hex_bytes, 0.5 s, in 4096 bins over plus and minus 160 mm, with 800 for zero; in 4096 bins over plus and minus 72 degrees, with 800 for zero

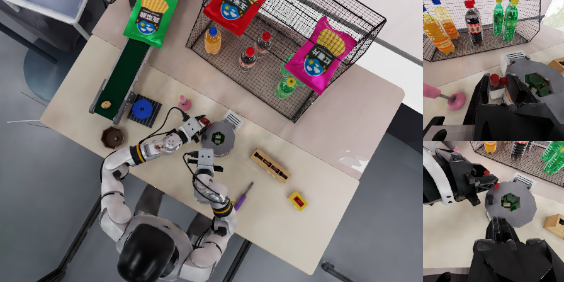R -15 1165 73, 7 69 72, 100 -1 -9, 0. L -18 1171 184, 72 40 56, 61 1 -79, 30. Camera 1268, 0 100 9, 100 0 0

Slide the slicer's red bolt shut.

6628706569AE8836ABC3C7EC7996357F97FE800A15
